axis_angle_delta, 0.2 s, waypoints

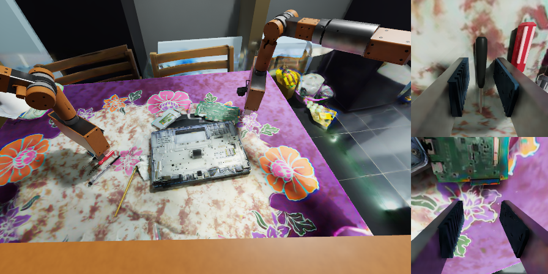R 605 -171 56, 12 3 -99, 97 -24 11, 38. L 431 353 13, 0 1 -100, -53 -84 0, 25. Base. Head 0 52. Camera 57 1 552, 63 -1 -77, -2 -100 0

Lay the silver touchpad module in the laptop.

right rotation: 0.24 -0.75 -0.61 0.2; gripper: 3.8
left position: -0.3 0.0 2.6; rotation: 0.51 0.86 0.01 0.5; gripper: 2.4
base: 0.0 0.0 0.0
head: 0.0 -0.1
